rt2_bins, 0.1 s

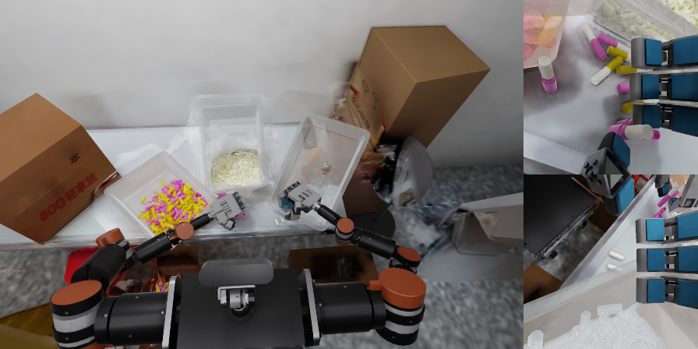R 441 -191 163, -26 19 -95, -96 -13 24, 15, tips -99 -71 132, -89 -96 125, -64 -113 122, -38 -127 117. L 491 56 58, 29 15 -94, 84 -52 17, 11, tips -101 72 131, -87 96 123, -58 105 114, -31 117 105. Camera -103 -37 1370, 53 -4 -84, -5 -100 1

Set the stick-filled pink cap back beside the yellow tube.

0 128 128 128 128 128 128 225 128 128 128 128 128 128 128 128 128 128 128 128 133 133 124 127 128 132 236 128 128 128 128 128 128 128 128 128 128 128 128
